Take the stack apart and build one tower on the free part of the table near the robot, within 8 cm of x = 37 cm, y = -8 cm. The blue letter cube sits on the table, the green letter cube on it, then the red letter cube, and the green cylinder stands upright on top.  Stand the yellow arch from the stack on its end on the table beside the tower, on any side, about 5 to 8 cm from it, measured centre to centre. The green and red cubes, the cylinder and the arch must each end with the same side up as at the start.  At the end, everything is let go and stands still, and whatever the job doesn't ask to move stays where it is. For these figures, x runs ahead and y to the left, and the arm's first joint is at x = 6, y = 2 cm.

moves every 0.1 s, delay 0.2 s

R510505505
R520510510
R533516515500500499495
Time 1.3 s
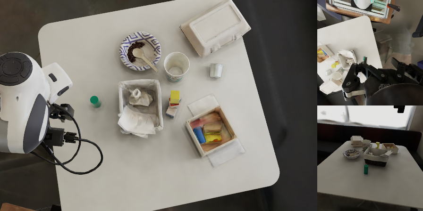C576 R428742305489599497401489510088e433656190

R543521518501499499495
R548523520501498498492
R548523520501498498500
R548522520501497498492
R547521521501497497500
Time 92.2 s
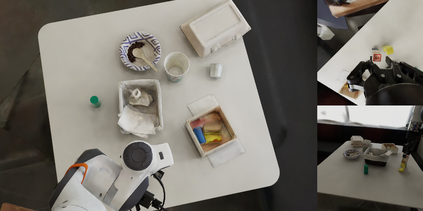C576 R489804278499600501413499549054e445655212

R487478516
R486480521
R481482528498500499500
R478484533
R474487538498500500500
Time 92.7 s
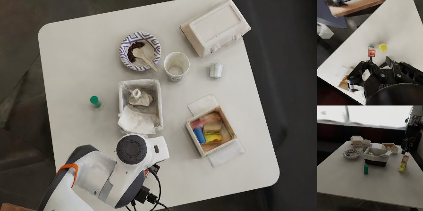C576 R484797285500600502412499547054e442654208

R472489540498500500500
R471494542498500501500
R471498543497500501500
R471502544497500501500
R471504545497500501500
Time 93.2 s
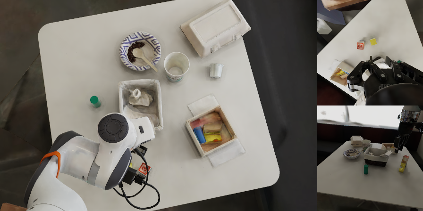C576 R474794298501600503410499543054e441655212

R470506545497500501500
R470507545497500501500
R470508546497500501500
R470509546497500501500
R469511546497500501500
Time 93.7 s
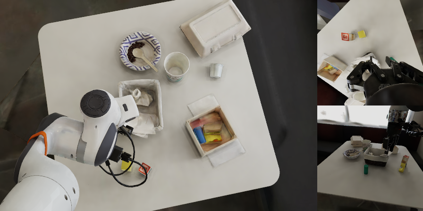C576 R465795311501600502408500539054e441656221

R469513546497500501500
R470515543497500501500
R472516542497500501500
R474518538497501501500
R477518534497502501500
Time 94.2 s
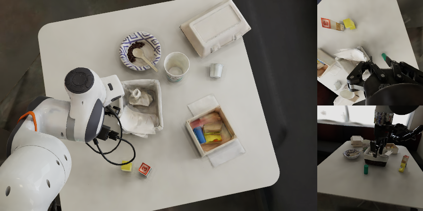C576 R455799325501600502406500535054e440659234

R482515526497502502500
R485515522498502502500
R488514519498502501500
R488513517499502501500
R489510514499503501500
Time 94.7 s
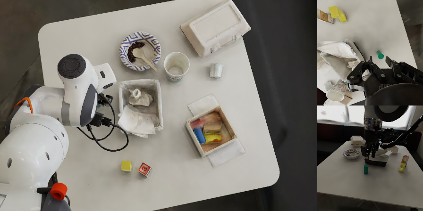C576 R450804333501600501406500533054e440663243

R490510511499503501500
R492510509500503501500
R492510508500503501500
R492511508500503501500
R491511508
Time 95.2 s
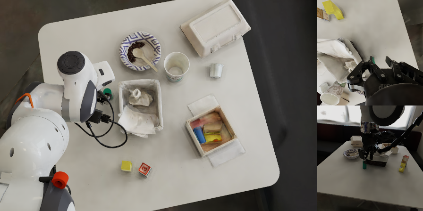C576 R448807335501600499406501533054e439665247

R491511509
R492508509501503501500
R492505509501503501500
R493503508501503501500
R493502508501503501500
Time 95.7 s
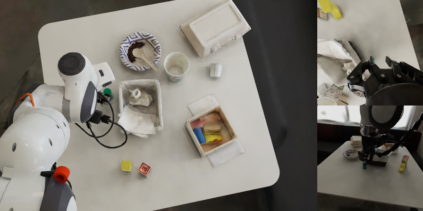C576 R448810335501600499405501533054e439666249

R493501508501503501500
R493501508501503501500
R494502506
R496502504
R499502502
